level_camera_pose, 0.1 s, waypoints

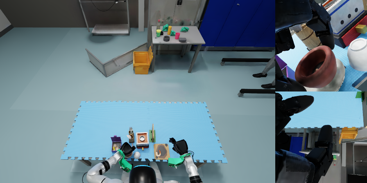R 219 994 323, -26 85 45, -43 -52 74, 40, tips -4 58 135, -5 106 134, -43 38 56. L -108 1123 306, -12 97 22, -88 0 -47, 68, tips 6 -46 136, 3 -123 138, -38 -38 67. Camera 1182, -2 77 64, 100 3 0
R555748331474585545457448574040t500500500i500500500m500500500 L473781326488597522412500453068t500500500i500500500m500500500

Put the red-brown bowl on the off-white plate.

R555748331474585545457448574044t500501500i500499500 L472781327486596524412499452024
